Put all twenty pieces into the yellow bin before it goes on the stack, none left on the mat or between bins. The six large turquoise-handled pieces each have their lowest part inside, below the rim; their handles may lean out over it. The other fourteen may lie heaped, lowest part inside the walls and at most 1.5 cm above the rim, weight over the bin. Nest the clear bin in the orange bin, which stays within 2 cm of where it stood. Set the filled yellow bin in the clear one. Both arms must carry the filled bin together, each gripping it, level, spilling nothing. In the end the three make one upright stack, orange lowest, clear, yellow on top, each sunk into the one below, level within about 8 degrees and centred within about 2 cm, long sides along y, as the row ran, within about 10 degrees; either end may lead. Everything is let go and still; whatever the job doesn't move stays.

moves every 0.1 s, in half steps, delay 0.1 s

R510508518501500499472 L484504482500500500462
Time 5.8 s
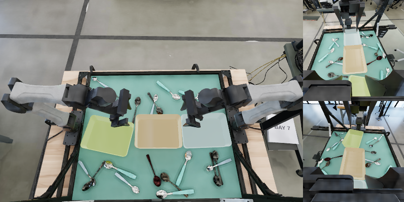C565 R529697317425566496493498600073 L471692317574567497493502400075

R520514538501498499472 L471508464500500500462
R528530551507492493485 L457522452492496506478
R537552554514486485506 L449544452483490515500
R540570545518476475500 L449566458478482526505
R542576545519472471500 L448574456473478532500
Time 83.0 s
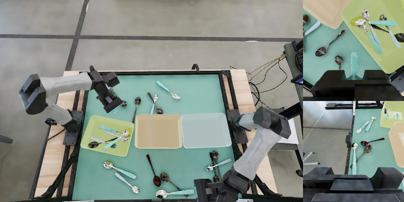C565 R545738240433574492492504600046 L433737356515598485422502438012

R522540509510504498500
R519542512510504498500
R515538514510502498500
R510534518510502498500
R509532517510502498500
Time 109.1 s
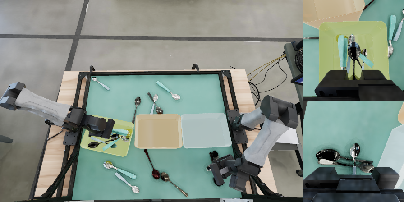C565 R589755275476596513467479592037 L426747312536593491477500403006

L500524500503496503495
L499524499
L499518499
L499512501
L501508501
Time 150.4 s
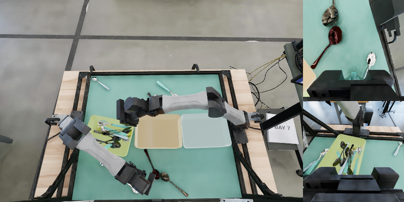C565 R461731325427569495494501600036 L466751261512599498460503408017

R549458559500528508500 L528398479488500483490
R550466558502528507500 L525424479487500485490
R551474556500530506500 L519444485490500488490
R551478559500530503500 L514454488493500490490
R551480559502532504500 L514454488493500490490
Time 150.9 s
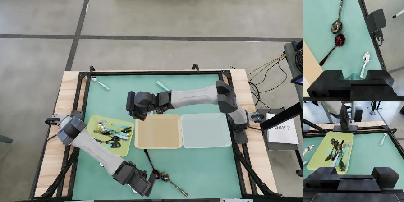C565 R473732336429569508511500599036 L468743260514599496461502408017

R549478559500532506500 L515454487493500490490
R550476558500532506500 L517458488493500490490
R550476558502532507500 L511468491494500492490
R550478558502532507500 L504482496
R551480559503532506500
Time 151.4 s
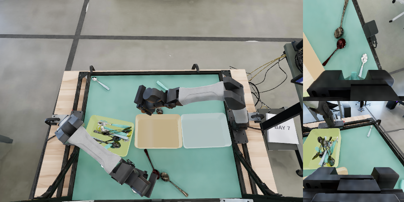C565 R484734346432570521530499596036 L470737258519598492461500408017

R550480558502532504500 L499506501
R550482558503532506500 L499506501
R550480558502532507500 L499506501
R550482558502530507500 L499506501
R550482558502530507500 L499506501
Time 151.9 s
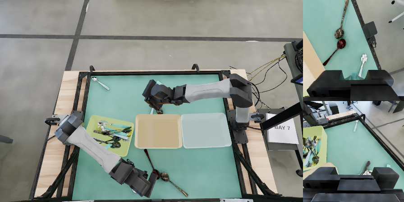C565 R496737356439572534547498588036 L470737258519598492461500408017

R550484558503528506500 L499506501
R550486555503526506500 L499506501
R550486555503526506500 L499506501
R550486555502524507500 L499506501
R550488555503522508500 L499506501
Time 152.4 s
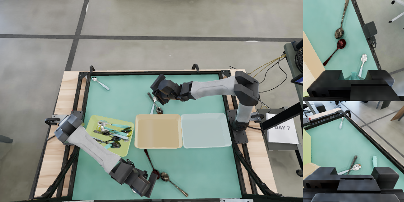C565 R507740366446572544560497580036 L470737258519598492461500408017

R548488554504520507500 L499506501
R551490551503518506500 L499506501
R532486536503512506500 L500506500
R528486535503508506500 L499506501
R524486530503506506500 L499506501
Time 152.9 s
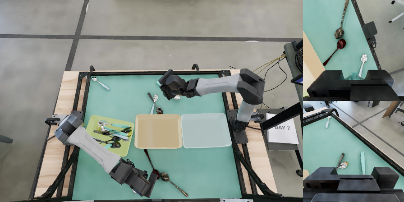C565 R516742374450571549568497573036 L470737258519598492461500408017

R528486532503504506500 L499506501
R518484522503502506500 L499506501
R512484517503498506500 L499506501
R506484514502496507500 L499506501
R509486517500496506500 L499506501
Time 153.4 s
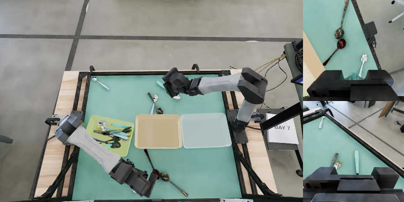C565 R521744378452571552571497570036 L470737258519598492461500408017

R510486515502496504500 L499504501
R507486513503496506500 L499504501
R506484511503496506500 L499504501
R505484513502496504500 L499504501
R503482511502496504500 L499504501
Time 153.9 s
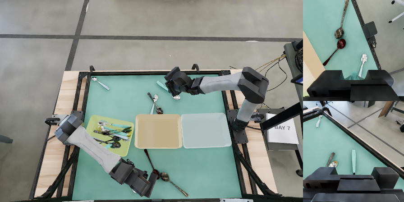C565 R524745381453571552571496570036 L470737258519598492461501408017

R499480507503496506500 L499504501
R496480504503496506500
R494480503502496507500
R494478503502496507500
R494478503503496506500
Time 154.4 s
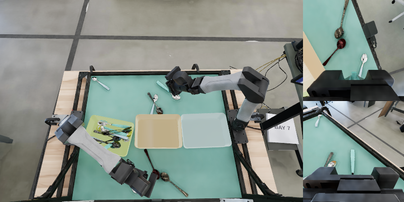C565 R525745381452571551571497571036 L470737258519598493461501408017

R494480503
R496488502
R497496503
hold
hold
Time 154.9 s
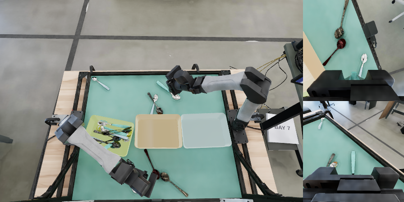C565 R524743382450569552570497572036 L470737258519598493461501408017

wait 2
R497516500 L491478519
R493532499499502499500 L481458537500498500490
R498540496 L480450536
R503564494496502493500 L484432543494496495490
R498578496496502496500 L487428546491494489490
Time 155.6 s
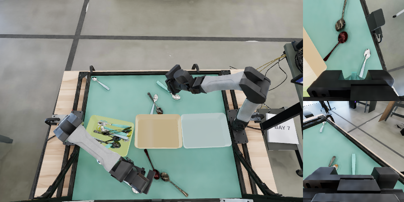C565 R521743383447566553570499572036 L466737264515599496462502408017

R501580496496502493500 L478438559494494492490
R505576494493502490500 L475450562494492492490
R505558494494502492500 L475460562496492493490
R504546496496502493500 L475466562494492492490
R508540494496502493500 L476472560494492492490
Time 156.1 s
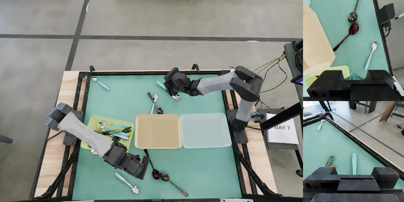C565 R519750384446565554570499572036 L459732277515599497468502405017

R510538493496502493500 L476476560494492492490
R511538491494502492500 L478482559494492492490
R513538493494502492500 L478490556494492492490
R513538493494502492500 L479500552494494492490
R511532491496502493500 L479510549494494495490
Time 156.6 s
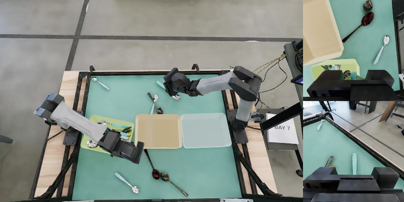C565 R520752384447566553570499572036 L453735290516599498475502403017

R507518496 L487500532494498495490
R501506499 L492506523496498493490
L499508513493500490490
L496510516494498492490
L496500510494498495490
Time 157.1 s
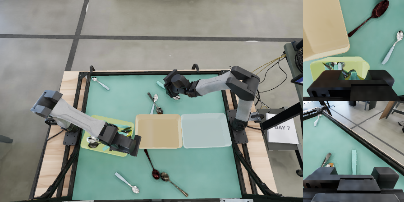C565 R521754383448568552570499571036 L450742296515599499478503402017

L502496504494500492490
L507494498493502490490
L506496500494502492490
L504496501494500495490
L506496500494500495490
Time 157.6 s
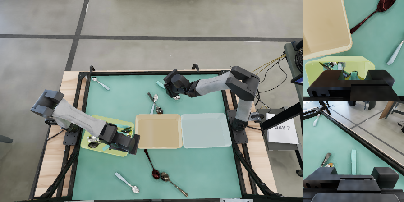C565 R521754384449568553571498571036 L449745297516599499478503402017

L506498500494500495490
L504502498494502495490
L503500500496502496490
L501494499
L503490500
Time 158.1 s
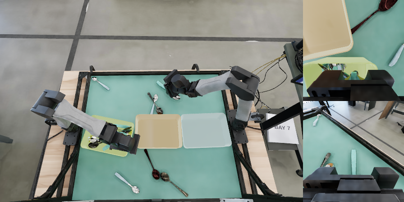C565 R521754384449568553571498571036 L449747298517599499479503402017

L504490498496500496490
L504490498496500496490
L504490498496500496490
L504490498496500496490
L504490496
L504490496
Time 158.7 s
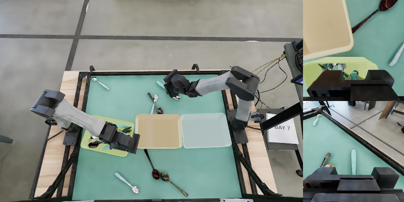C565 R521754384449568553571498571036 L449747298517598498479502402017

L504492496
L503496497
hold
hold
hold
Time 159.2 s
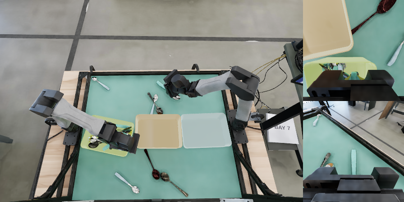C565 R521754384449568553571498571036 L449746298518598497479501402017

R500502500500500500464 L501498499500500500520
R500504500500500500464 L501498499500500500520
R500504500500500500479 L501470493500504500519
R500502500500500500492 L504440487499506499500
R500502500500500500492 L514420480498508496500
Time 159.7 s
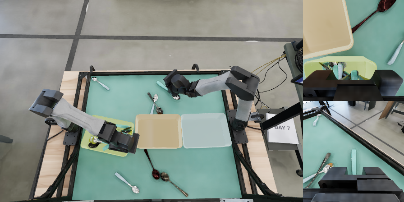C565 R521755384449568553571498571009 L448745298516599498479502402037

R500502500500500500492 L528412458495514490500
L525416444495520490500
L518436449496518493500
R497474494 L518458443497518494500
R494444492 L517474439498518496500
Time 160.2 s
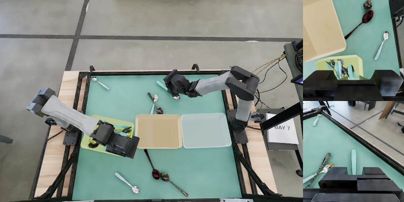C565 R521755384449568553571498571009 L450730291519598495470501405036

R484422485 L516494430500522497500
R468400478503500508492 L513516430501522501500
R448384476506500514492 L511530433503522503500
R443376476508502515492 L515532432501522501500
R457400487508502515492 L516532430500520500500
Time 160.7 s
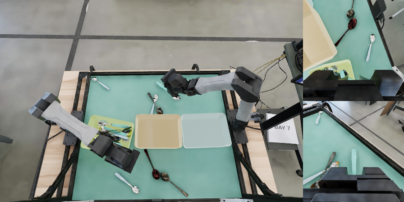C565 R518746378453572550570496572009 L452730278520598491456500410036

R473428497506504514492 L518534432500520500500
R490450502503504511492 L515536432500520500500
R496458502503502508492 L514540433501520501500
R493458502505502510492 L510528452501514501500
R493458502505502510492 L510528454501510501500
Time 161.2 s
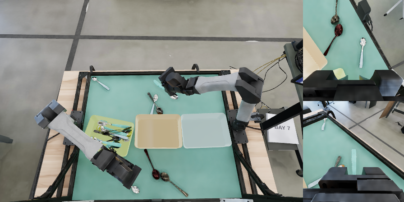C565 R516741378452571552570496571009 L455736266519597488446500416036

R493462502503500508492 L511528459500508500500
R493472499502500507492 L511530453500510500500
R494486497 L505526466501508501500
R497498497 L505524469501506501500
L509522470
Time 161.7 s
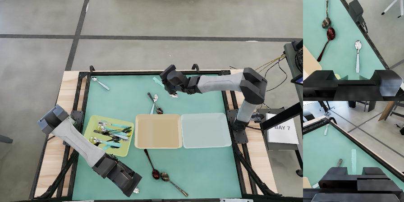C565 R515736378449568553571498570009 L456739261519597486443500418036

L509522470
L506524470
L505524472
L506522470
L506522473
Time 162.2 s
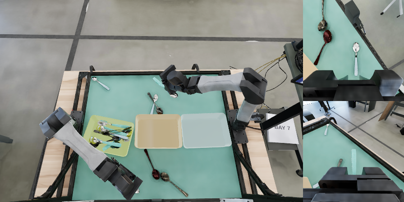C565 R515736378449568553571498570009 L456741258519597486441500419036

L505518477
L504516481
L504514484
L504514484
L504514484
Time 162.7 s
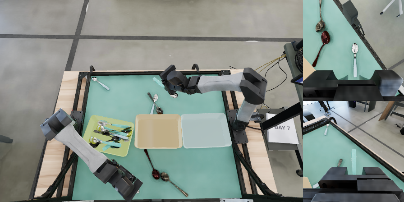C565 R515736378449568553571498570009 L457742257519597486441500419036

L501512490
L501508496
hold
hold
hold
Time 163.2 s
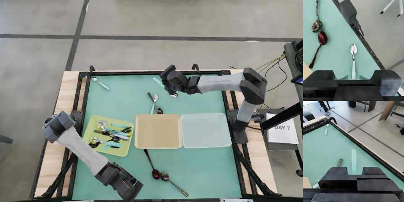C565 R515736378449568553571498570009 L457744255518597486441499419036

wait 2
R484490485 L503518497
R468480470 L505534494504500501500
R451474459502500504492 L504550496504500504500
R446480461504502507492 L501554499506500505500
R454496465504502501492 L503542500
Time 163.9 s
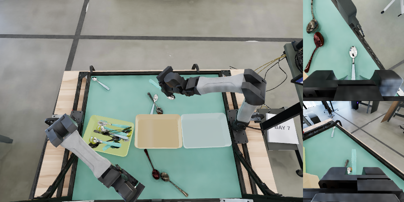C565 R508731372445566551568501573009 L458749254518597487441500419036

R458508466503502497492 L499532501
R458512466504500496492 L500520503
R456510465504498498492 L496516504503500503500
R456508465504496498492 L493514507
R454508465506496500492 L495510506
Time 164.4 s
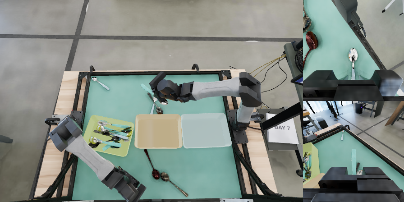C565 R496728361439562549564502577009 L459755253517598487441500419036

R452508466506496500492 L496504504
R452510463506494500492 L496502504
R451510465506494500492 L497502506
R451510465507492501492 L496502504
R448508465506492503492 L496502504
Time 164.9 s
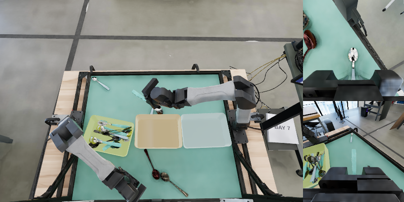C565 R485725351432558545557503582009 L459755253517598488441500419036

R448508465507492501492 L496502504
R448508465507490501492 L496502504
R448510465507488501492 L497502503
R449512463508488500492 L497502503
R448512462508488500492 L497502503
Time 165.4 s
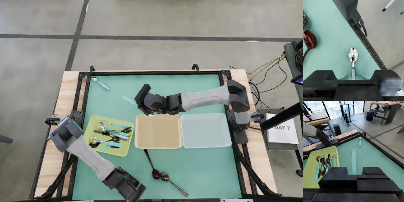C565 R474722341425553540550505587009 L459755253517598488441500419036

R446514458508486500492 L497502503
R445514459507486498492
R445514459507486498492
R446516458507484498492
R451520456507484496492
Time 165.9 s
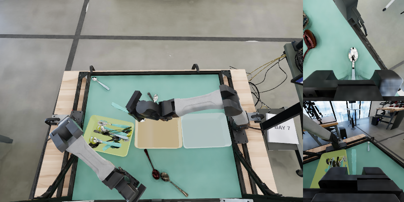C565 R463719332420548535542505591009 L459755253517598488441500419036

R449524455505484494492
R449526455505484494492
R448524456507486496492
R449530455507486496492
R448534453507486496492
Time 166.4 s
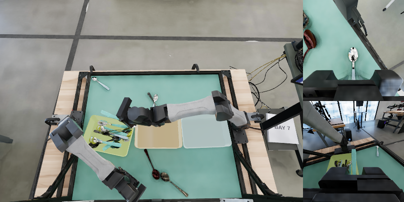C565 R451715321415545527532505595009 L459755253517598488441500419036

R451552456505486494492
R453566459505488494492
R462586467504490493492
R468598473505490491492
R478602482505492489492
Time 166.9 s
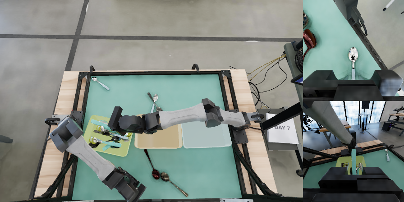C565 R442721312412543521525504597009 L459755253516598488441500419036

R484594491505494486492
R490582496505496486492
R496560499504498490492
R497556500504498490492
R499556499504498490492
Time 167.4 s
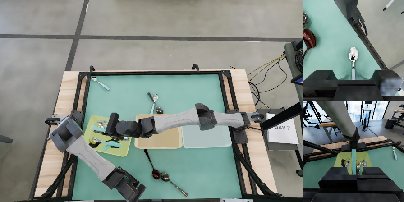C565 R440730310413546519523503597009 L458755253516598488441500419036

R499562499504498487492
R503570500505498486492
R500568500504498487492
R501566501504498487492
R500562500504500487492
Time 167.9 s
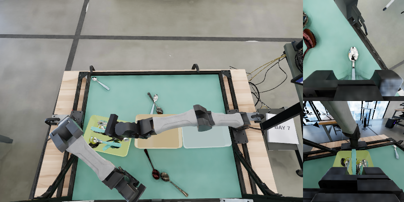C565 R439734310415548519523502597009 L458755253516598488441500419036

R501556501504500490492
R501550501504500493492
R504546501503498491492
R506548503504500490492
R507550504504500490492
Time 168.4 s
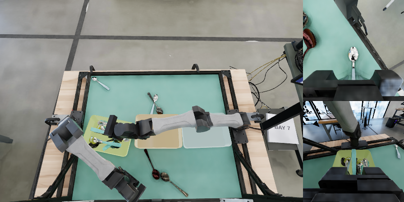C565 R438735309415549519522502597009 L458755253516598488441500419036

R506548503504500490492
R506544503503500491492
R504532504503500494492
R503514503
hold
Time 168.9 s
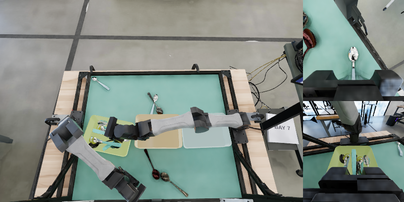C565 R439741310417552519522500598009 L458755253516598488441500419036

hold
hold
hold
R501492501
R499490501
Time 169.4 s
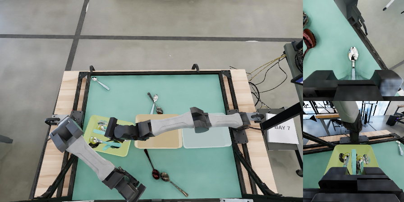C565 R439742310417553519522499598009 L458755253516598488441500419036

R499488501
R499484501
R499484501
R499484501
R499486501
R499486501
R499486501
R499486501
R499486501
R497486500
R499486499
R497486500500500503528 L501502501500500500464
R497486500500500503528 L500504500500500500464
